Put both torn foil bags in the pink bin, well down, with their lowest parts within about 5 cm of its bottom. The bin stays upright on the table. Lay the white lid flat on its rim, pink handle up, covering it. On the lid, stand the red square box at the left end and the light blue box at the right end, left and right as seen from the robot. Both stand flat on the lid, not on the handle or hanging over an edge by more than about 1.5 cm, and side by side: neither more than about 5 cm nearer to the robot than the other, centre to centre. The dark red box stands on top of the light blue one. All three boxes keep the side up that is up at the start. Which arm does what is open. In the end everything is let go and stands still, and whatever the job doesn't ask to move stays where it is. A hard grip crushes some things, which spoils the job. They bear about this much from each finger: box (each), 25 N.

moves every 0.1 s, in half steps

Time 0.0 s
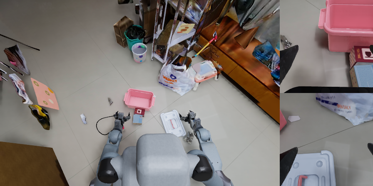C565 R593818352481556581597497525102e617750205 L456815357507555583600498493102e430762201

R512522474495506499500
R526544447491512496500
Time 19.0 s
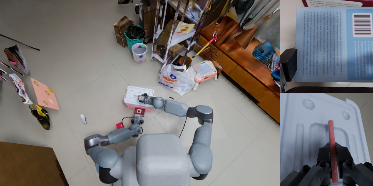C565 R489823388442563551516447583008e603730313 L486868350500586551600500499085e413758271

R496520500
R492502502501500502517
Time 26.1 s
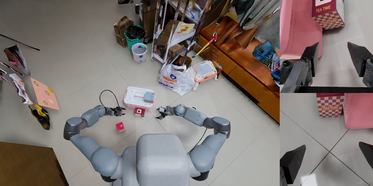C565 R531848351435574515518496598081e626732293 L465846362567570525490542410043e393719290

hold
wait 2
L527522507
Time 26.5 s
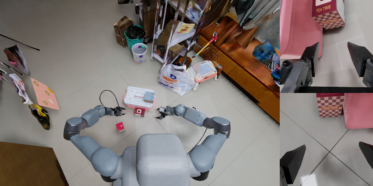C565 R531848351435574515518496598081e626732293 L465847363566570525490542410043e394719290

L555542509
L580572517
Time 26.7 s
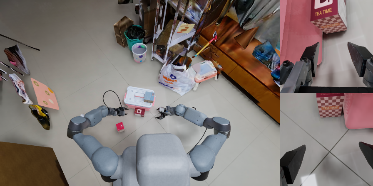C565 R531848351435574515518496598081e626732293 L473852364567570525490542410043e399724293

L579594529
L566580523
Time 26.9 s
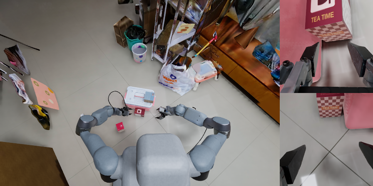C565 R531848351435574515518496598081e626732293 L482861366567570524489542410043e407732297

L549554515e555558506
L546526502e526534496
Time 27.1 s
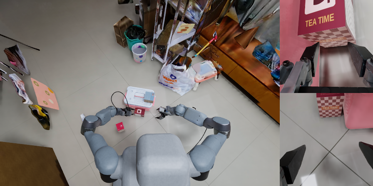C565 R531848351435574515518496598081e626732293 L486866368566571525489542410043e412736298

L561508489
L571498478
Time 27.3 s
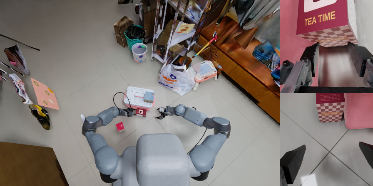C565 R531848351435574515518496598081e626732293 L490866367566571526490542410043e412737298

L576496475
L573496474
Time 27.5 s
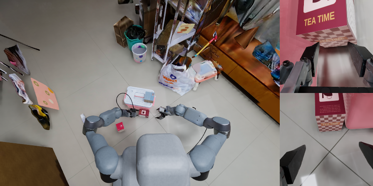C565 R531848351435574515518496598081e626732293 L498866364566571526490542410043e414738298

L573498474
L572498475
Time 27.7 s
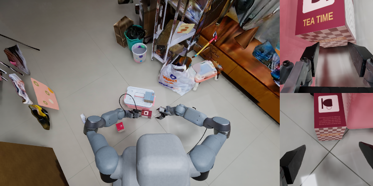C565 R531848351435574515518496598081e626732293 L505866362566571526490542410043e415739299

L572498475
L560498480
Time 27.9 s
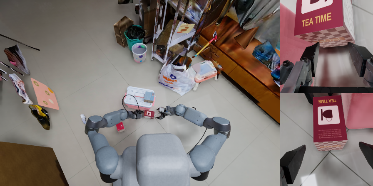C565 R531848351435574515518496598081e626732293 L511866360566571526490542410043e417740299

L550498482e511516495
L527498491e505512492
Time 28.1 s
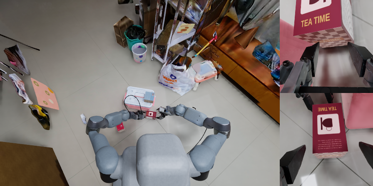C565 R531848351435574515518496598081e626732293 L515866359566571525490542410043e418741299

L511498495
L482482494500504500500
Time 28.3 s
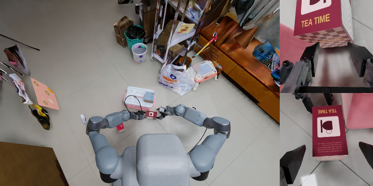C565 R531848351435574515518496598081e626732293 L516865358567570525489542410043e417741298

L459468487
L429448475495518510520
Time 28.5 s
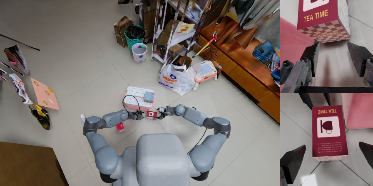C565 R531848351435574515518496598081e626732293 L510862356566572522486540410046e412737298

L416434458491532520520
L416428467493540523531
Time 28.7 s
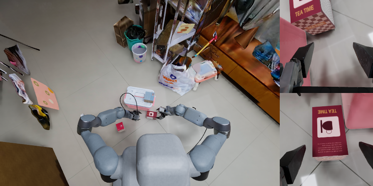C565 R531848351435574515518496598081e626732293 L501857350562578511471535411063e406728299

L420440464493546527521
L420452464495546531519
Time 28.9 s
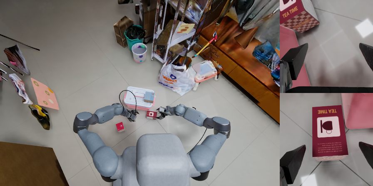C565 R531848351435574515518496598081e626732293 L492852345554584498452529417079e403721300

L416454467497546530510e479448504
L413460461499546529506e477456497
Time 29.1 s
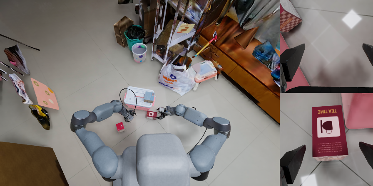C565 R531848351435574515518496598081e626732293 L482849340543590489436521427085e401716301

L415462465503546528500
L412468460504546530500
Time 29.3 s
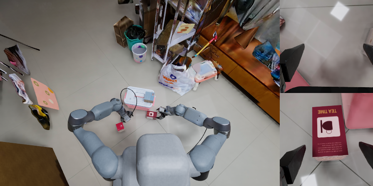C565 R531848351435574515518496598081e626732293 L474847336533593485425516436086e400712301

L409472455506546529500
L404484450507538524500
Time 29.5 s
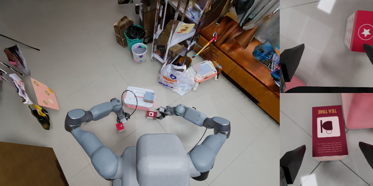C565 R531848351435574515518496598081e626732293 L461845331517597483412507453086e397707299

L404492446506530517500
L431506455502516511500e467496461
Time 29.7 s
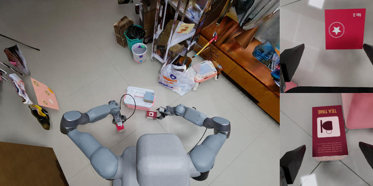C565 R531848351435574515518496598081e626732293 L451845326510598484408503461086e393705295

L466516471499506503500e482510474
L492512486
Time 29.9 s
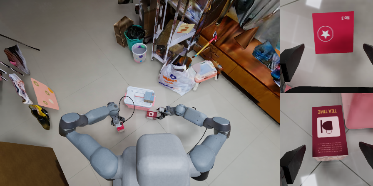C565 R531848351435574515518496598081e626732293 L449846323509598484407502463086e392706293

L497504495
hold
